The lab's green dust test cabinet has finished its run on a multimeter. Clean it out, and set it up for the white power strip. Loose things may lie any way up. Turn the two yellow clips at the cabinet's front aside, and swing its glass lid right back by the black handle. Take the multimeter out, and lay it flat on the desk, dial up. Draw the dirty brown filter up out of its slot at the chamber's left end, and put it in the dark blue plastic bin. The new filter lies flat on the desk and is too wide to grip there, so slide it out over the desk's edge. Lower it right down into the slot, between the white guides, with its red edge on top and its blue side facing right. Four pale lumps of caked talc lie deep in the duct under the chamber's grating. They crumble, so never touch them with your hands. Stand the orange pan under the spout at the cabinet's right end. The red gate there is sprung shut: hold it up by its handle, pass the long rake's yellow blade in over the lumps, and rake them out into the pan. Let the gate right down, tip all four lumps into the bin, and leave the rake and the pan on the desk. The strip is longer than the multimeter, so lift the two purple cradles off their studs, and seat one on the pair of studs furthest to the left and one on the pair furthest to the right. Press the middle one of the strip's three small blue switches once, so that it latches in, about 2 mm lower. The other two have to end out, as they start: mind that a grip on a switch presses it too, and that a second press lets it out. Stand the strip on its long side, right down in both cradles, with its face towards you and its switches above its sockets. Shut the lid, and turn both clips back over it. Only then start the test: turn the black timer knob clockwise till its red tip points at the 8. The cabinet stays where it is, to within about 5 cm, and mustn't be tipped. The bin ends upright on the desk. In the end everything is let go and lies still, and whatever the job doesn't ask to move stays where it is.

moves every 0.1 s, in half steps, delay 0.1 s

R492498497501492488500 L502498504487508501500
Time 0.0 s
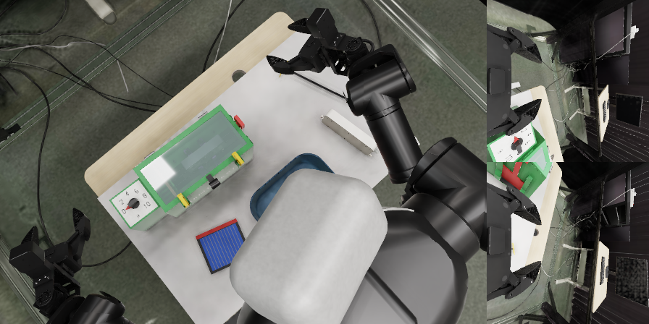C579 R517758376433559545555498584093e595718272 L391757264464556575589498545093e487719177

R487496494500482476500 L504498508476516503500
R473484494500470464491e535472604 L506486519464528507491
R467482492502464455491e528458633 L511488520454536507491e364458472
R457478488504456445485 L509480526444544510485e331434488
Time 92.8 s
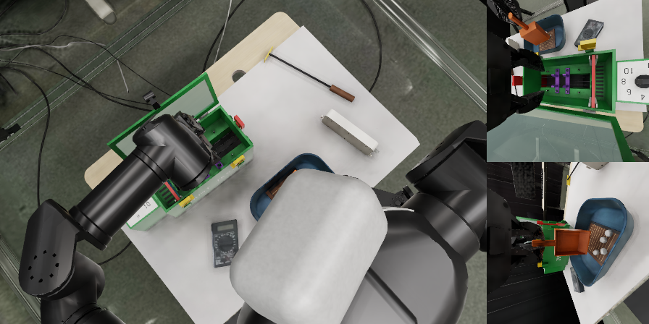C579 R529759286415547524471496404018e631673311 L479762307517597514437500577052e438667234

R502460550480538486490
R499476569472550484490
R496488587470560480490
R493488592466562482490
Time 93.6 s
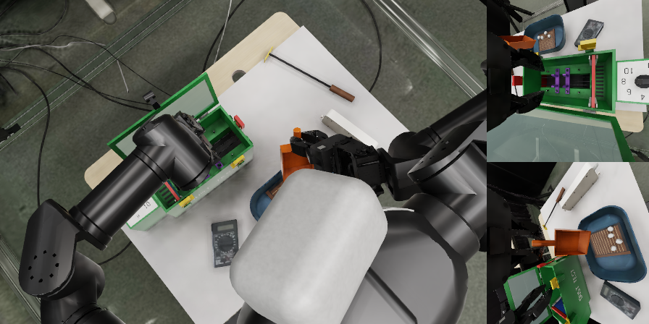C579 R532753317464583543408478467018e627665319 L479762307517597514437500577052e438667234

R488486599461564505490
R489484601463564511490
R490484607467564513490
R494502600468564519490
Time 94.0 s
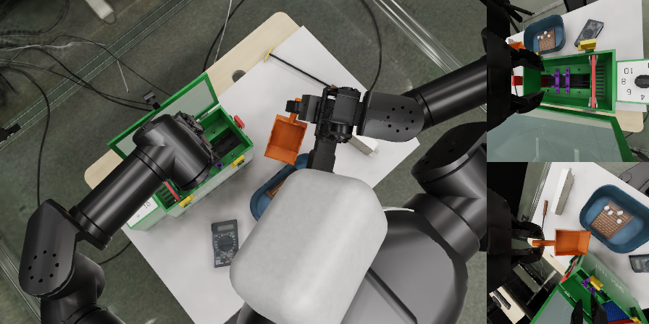C579 R531753333477592530405471514018e625663322 L479762307517597514437500577052e438667234

R494518598469564525490
R500562578472564527490
R499592569476564527490e495554487
R505624542476556527490e493576475
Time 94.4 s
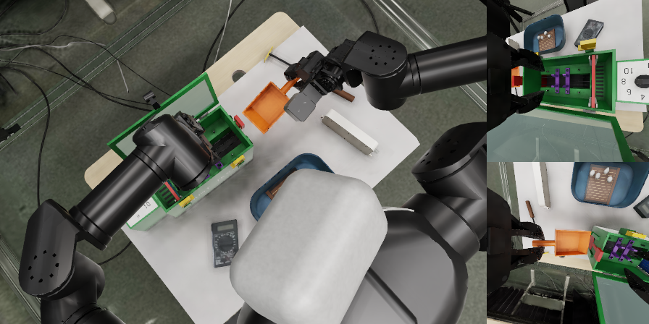C579 R529764351469593521434463565018e623666322 L479762307517597514437500577052e438667234

R506632533481552528490
R511628527481550524490
R507618525481546524490
R505592521487532515490
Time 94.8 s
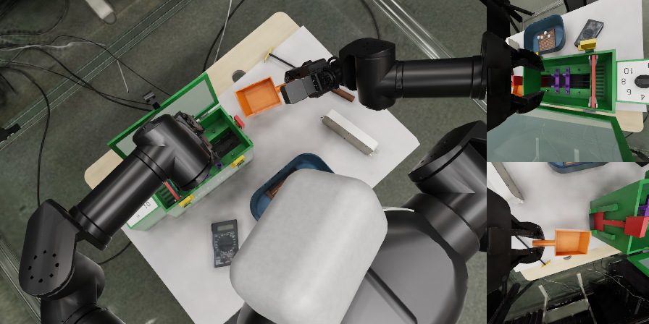C579 R529786357459589521465463586018e621679317 L479762307517597514437500577052e438667234

R508574513492520509490
R500554507495510507490
R503550502499506502490
R501528498
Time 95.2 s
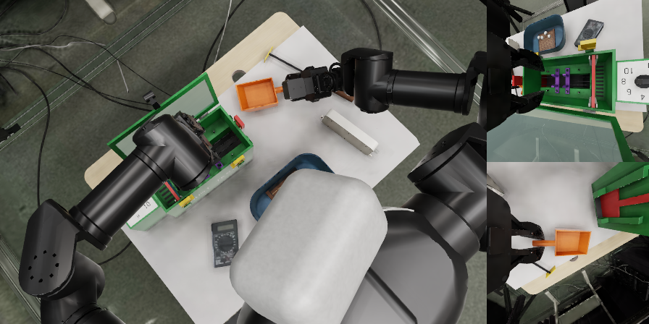C579 R531801360457587523479465591018e617688313 L479762307517597514437500577052e438667234

R497508498
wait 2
R496500499
R496500499
R497502498
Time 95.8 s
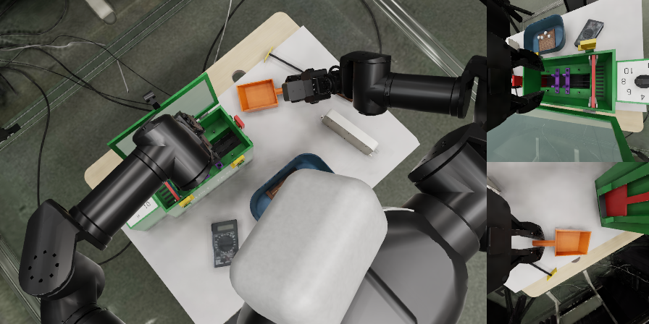C579 R530802360456587523479465591018e617690312 L479762307517597514437500577052e438668234

R498502496
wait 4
R498500499497500501516 L500520500
R498500499497500501516 L500542500
R511472495500500500513 L501556496
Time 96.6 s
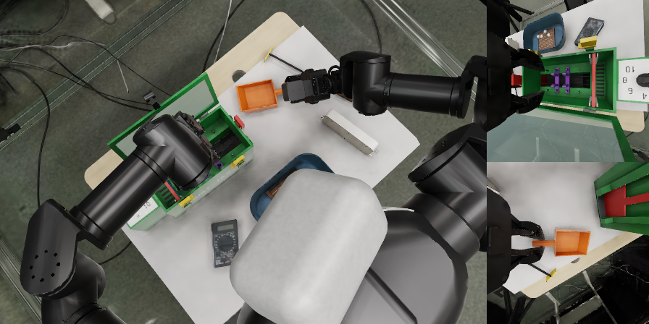C579 R530802360456587522479466592028e618688312 L479766308517597515437500577052e439669234

R525444488500502500505 L501558496
R544424479497510501500 L502554497
R554418467493518500500 L502550497
R565414455487530498507 L502530497500500500479
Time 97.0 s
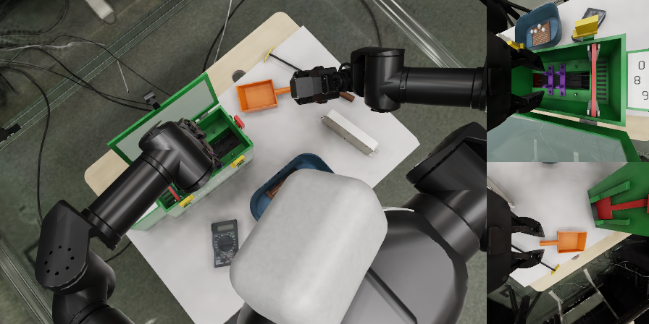C579 R537788355457587523487469594033e625675315 L479776308517597514437500577053e441673234

R573412450484538499507 L501512496500498500479
R573428446484534499510 L501502498501500498483
R556462461489522498507 L500502500501500498487
R570468454486530495500 L500502500500500500487
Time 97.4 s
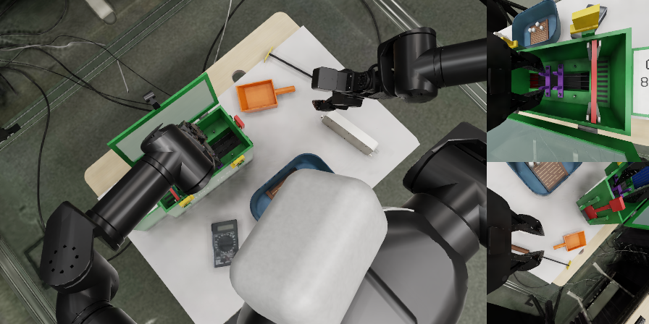C579 R547774347461589525510478597041e628651321 L479777308517597515436500577045e441675234

R593488435478546500500 L500500500500500500487
R620516427478550497500e484446506
R610548428480548501500
R596560435482544502500
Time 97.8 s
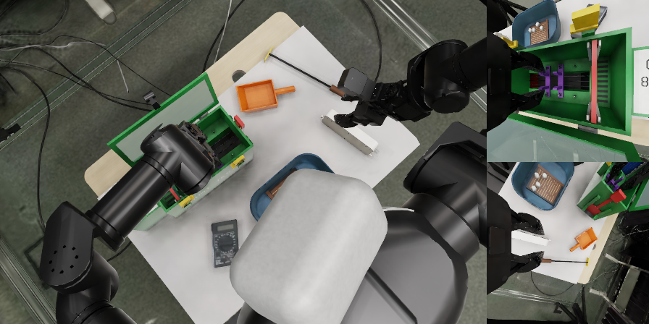C579 R566774334467591524544492589044e623636326 L479777308517597515436500577045e441675234

R575556447484534501500
R558542462490524500500
R530522482494512501500
R516510491
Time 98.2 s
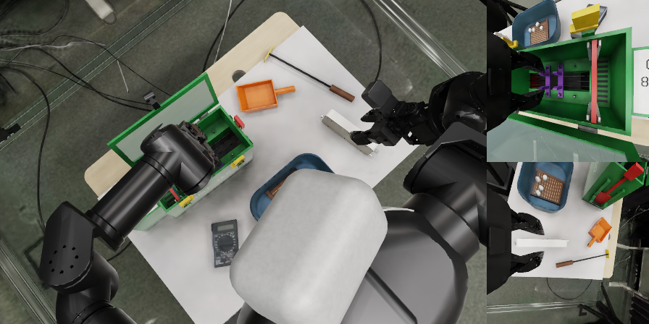C579 R577782326470593522560500580044e626641324 L479777308517597515436500577045e441675234

R504502501
hold
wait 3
L500480500
L500460500
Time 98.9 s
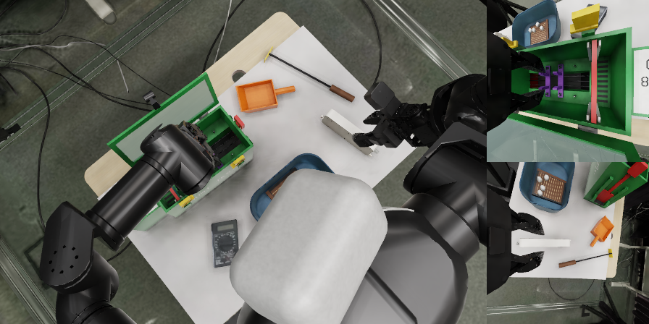C579 R577782326470593522560500580044e627642323 L479777307517597514436500577045e441674234

L518462517
L535476531
L546490536
L541498535
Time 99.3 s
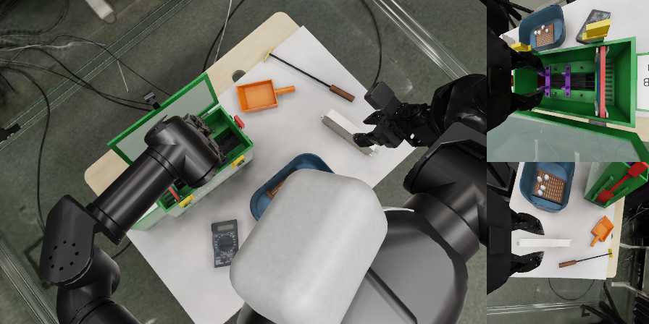C579 R577782326470593522560500580044e627642323 L483772311517597515436500577045e443673237

L525510520
L512518508
L502522501
L501524498
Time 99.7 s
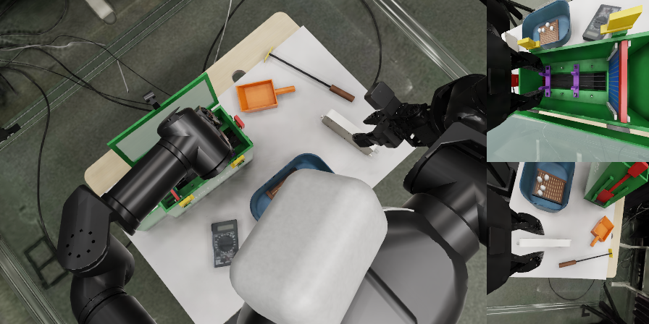C579 R577782326470593522560500580044e627642323 L487774314518597515436500577045e447674241

L501514498
L501506498
hold
hold
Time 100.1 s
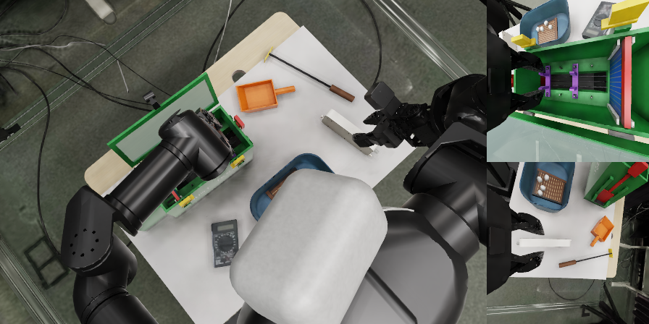C579 R577782326470593522560500580044e627642323 L487776314518597515436500577045e448676240

L500508500
L500514500
L500510500500500500514
L501504498500500500510
L501502498500500500507
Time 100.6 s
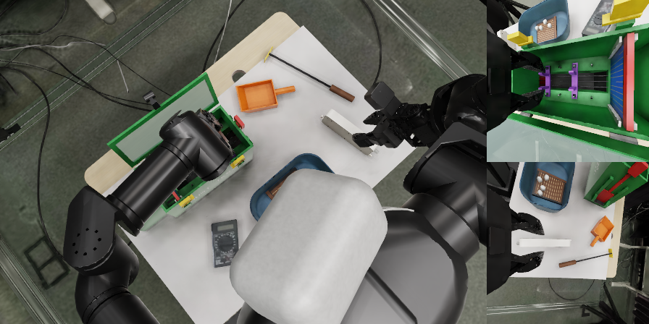C579 R577782326470593522560500580044e627642323 L487778314518597515436500577049e449676241

hold
hold
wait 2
L493472493
L485446487
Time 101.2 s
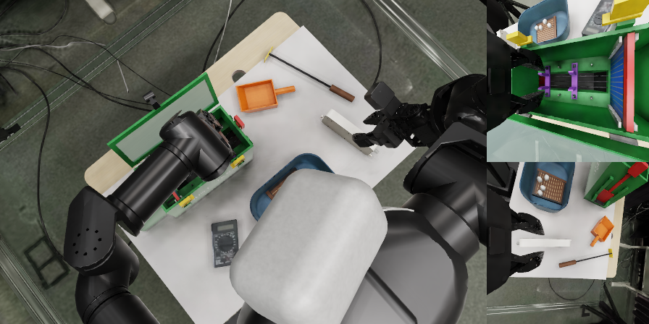C579 R577782326470593522560500580044e627642323 L487777313518597514437501577054e446675239

L447456468
L417482444
L418506436
L436514449
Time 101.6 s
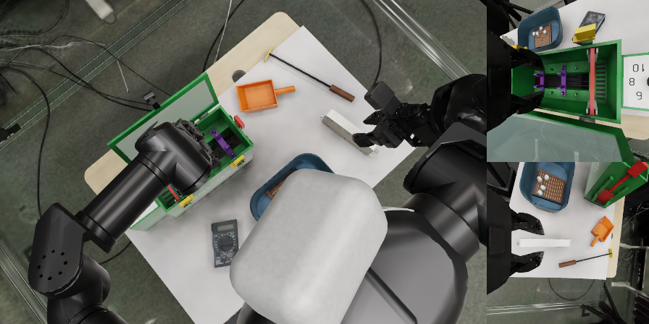C579 R577782326470593522560500580044e627642323 L476771306518597515436500577054e438672232

L470528472
L486542488
L501530496500500500478
L499512497499500502478
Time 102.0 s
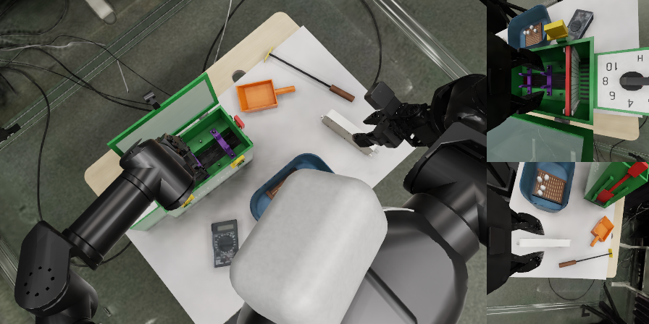C579 R577782326470593522560500580044e627642323 L470777300518597515436500577052e434673226

L499500502500500500483
L499500502500500500487
L499500502500500500487
L499498502500500500487
L497498501
L497500501
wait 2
L499478502
L499458502
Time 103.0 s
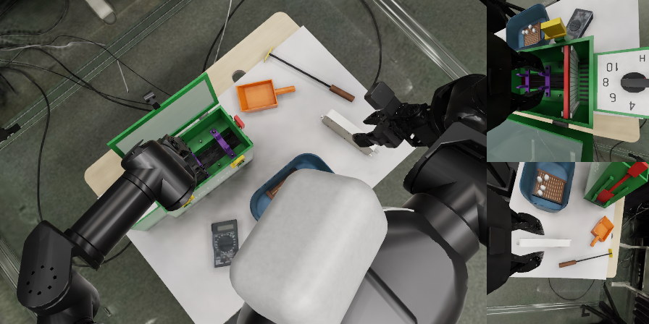C579 R577782326470593522560500580044e627642323 L470777300517597515436500577045e434673226

L482460488
L465476473
L456492465
L460500466
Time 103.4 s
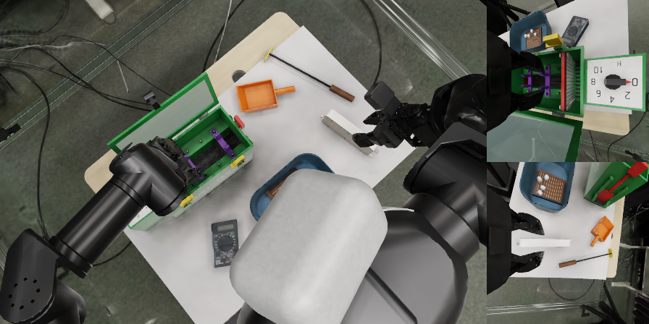C579 R577782326470593522560500580044e627642323 L465771296517597515436500577045e430669222

L476510479
L488518492
L498522499
L499524497
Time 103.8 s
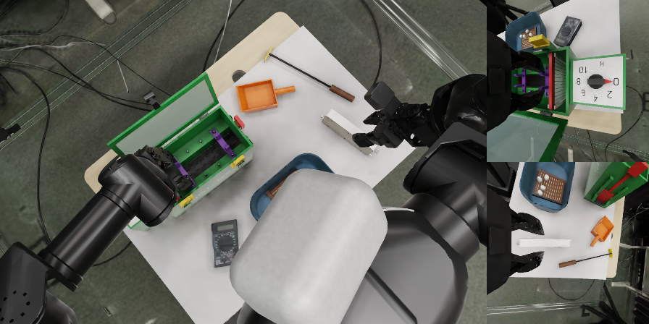C579 R577782326470593522560500580044e627642323 L462774293517597515436499577045e428669218

L501516498
L500506500
hold
hold
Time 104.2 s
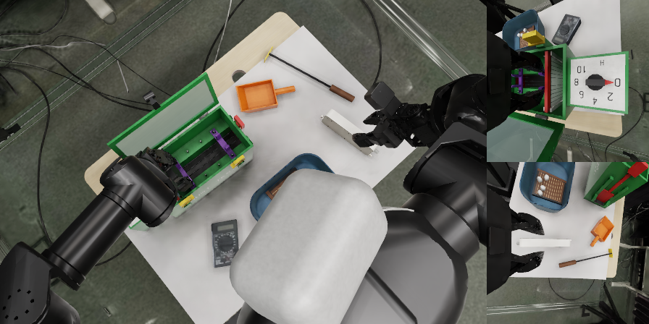C579 R577782326470593522560500580044e627642323 L462776293517597515436500577045e429670218

R495516504 L500508500
R490532508 L500514500
R482538512 L501512498500500500514
R479536517 L500504500500500500510
R479532517 L500476500500500500507
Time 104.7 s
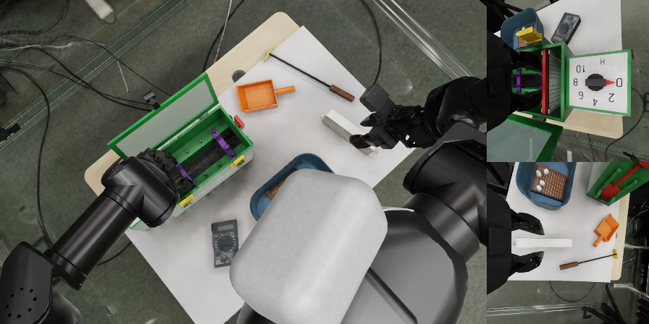C579 R576789327471593522560501580044e630649321 L462778293517597515436500577049e429670218

R480530515 L500452500
R485518511502500501469 L499432504
R492504509502500501469 L498426506
R493498507502500501477 L498434506
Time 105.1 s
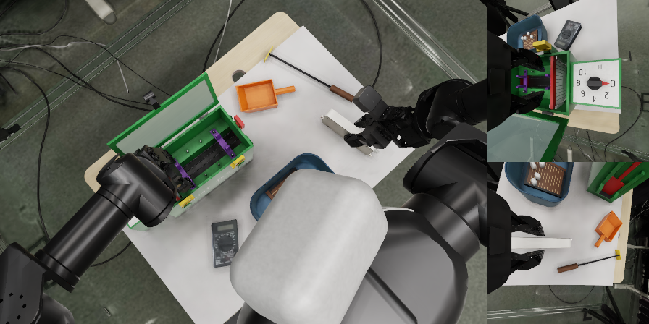C579 R574794328470593522560501580032e632655318 L462769292517597514436500577054e427666218

R495498504502500501486 L499446504
R495498504502500501486 L499470502
R495498504502500501486 L499488502
R497498505
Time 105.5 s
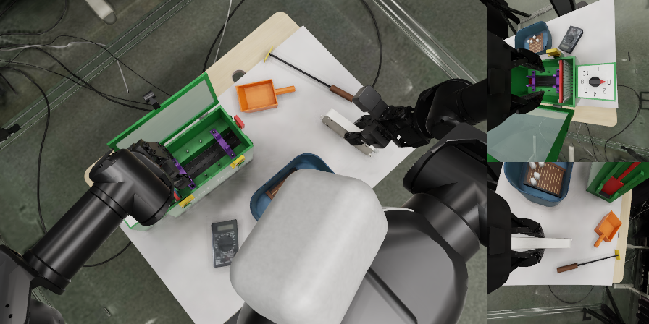C579 R574794328470593522560500580028e632655318 L462761293517597515437500577054e426662217

R497498505
R498498503
R496498502
R496498502
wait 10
L502464497496494492500
L505430493494488484500
R500466500 L502390501494482477500
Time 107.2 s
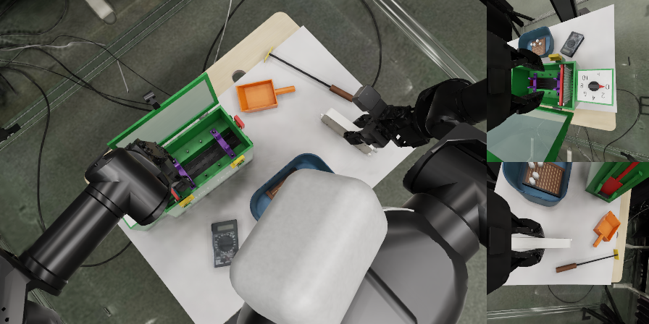C579 R573794329470593522560500580028e631654318 L463756291521597512434505575054e425660216

R498432499 L503370495490478472500
R474420470489492512490 L502358501493476471500
R451424440479486524490 L500358500493476471500
R434428426471482531490 L511382481492472466500
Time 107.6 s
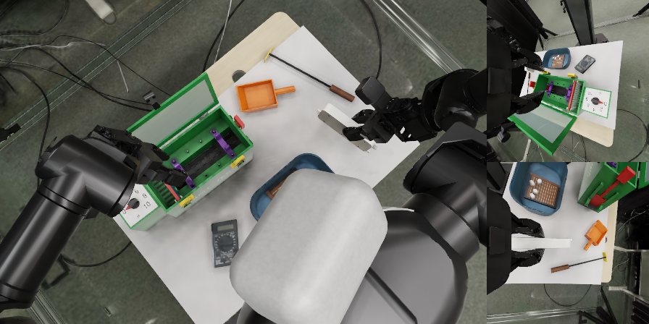C579 R568780326462591518557508582028e627643323 L466730289540591509427526563054e422652211

R426432420469478535490 L521404466492468458500
R418432422470478537490 L543450430496462446500e481522385
R414430424470480537490 L559484403500456437500e490544331
R411432425466480535490 L563508380496454434496
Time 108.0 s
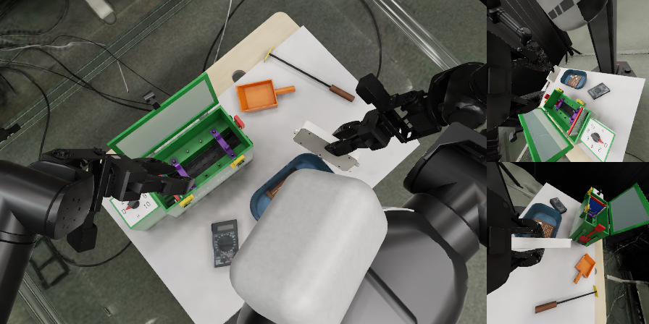C579 R551766309439579490538540584028e624636325 L474713279567572519429554545054e420652194

R406432426464480536490 L565510380498456433500
R399456421461480536490 L553544405502462443500
R393480419458478537490 L539584429506466453500
R388492423456480536490 L530618453507472458500
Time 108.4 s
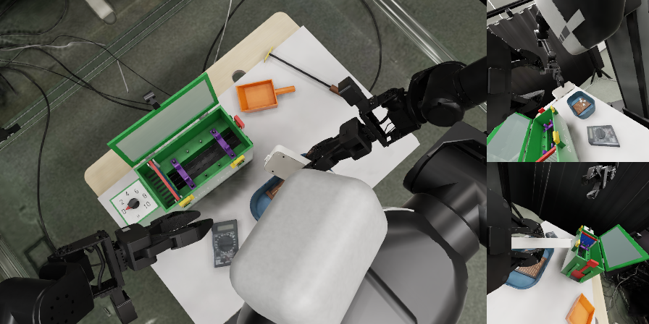C579 R533755291427555459511569572028e627648321 L485717260582537543448580530051e425659161

R382494429455482534490 L521640466506476463500
R382494431454484532490 L514646476505478467500
R386494429455482530490 L516642477505480467500
R413498440464484524490 L514612480503484475500
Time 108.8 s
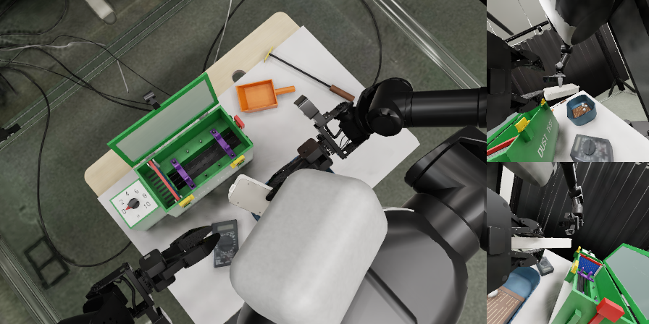C579 R512755274427520435485588545028e625686307 L488741255580511559465589530051e430671158

R434498455473488515490 L513590485500488483500e536576518
R469500479485494507490 L505546493501494491500e524546507
R488498492495500504490e488514489 L503518499
L498502503
